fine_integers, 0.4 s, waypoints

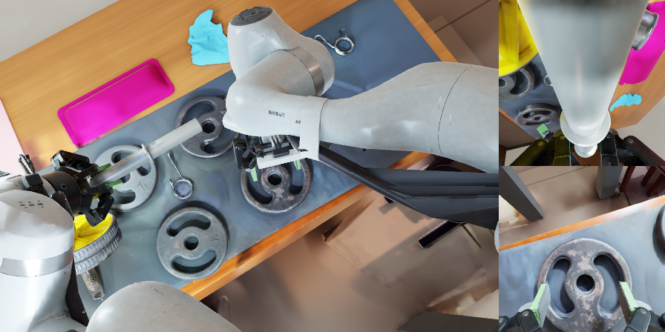R 562 -52 68, -52 14 -84, 29 96 -2, 83. L 694 229 170, 18 -52 -84, 98 1 20, 28. Camera 390 119 1005, 22 -14 -97, -53 -85 0
56193,-5194,6806,-3806,-25499,-884,8327,69352,22901,17034,18748,17978,-3225,2767

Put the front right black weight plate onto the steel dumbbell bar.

55894,-5250,1217,-2528,-25286,-722,8389,69334,22916,17020,18764,17981,-3225,0
